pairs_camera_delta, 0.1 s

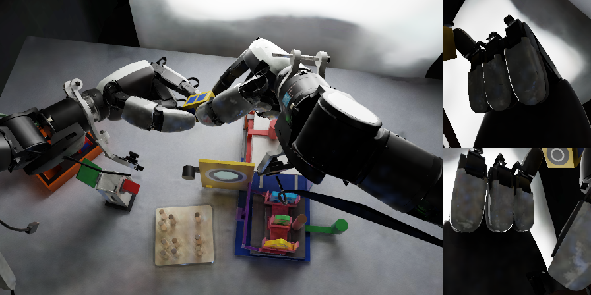R -12 -65 546, -94 -11 32, -32 64 -70, 42, tips 46 104 69, 49 37 74, 28 75 5, 41 72 -10, 52 72 -28. L -41 -54 568, 89 -5 -44, 31 -64 70, 28, tips 36 -97 73, 37 -43 75, 22 -73 10, 36 -72 -4, 50 -71 -18. Camera 731, 0 -41 -91

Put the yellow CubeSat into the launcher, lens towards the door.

R: position x=-4 y=+4 z=+5 rotation rx=-0.1 ry=+0.1 rz=-0.3 grip=+6 thumb thumb_x=+0 thumb_y=+0 thumb_z=+0 index index_x=+0 index_y=+0 index_z=+0 | L: position x=+0 y=+0 z=+0 grip=-28 thumb thumb_x=+0 thumb_y=+0 thumb_z=+0 index index_x=+0 index_y=+0 index_z=+0
